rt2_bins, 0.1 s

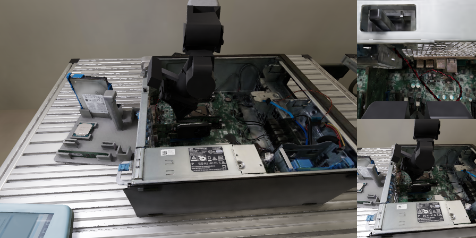R 392 108 59, 21 -41 -89, -89 -46 0, 0. Camera 747 245 451, -64 -26 -73, -39 92 2

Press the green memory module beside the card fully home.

0 127 128 125 128 128 128 255
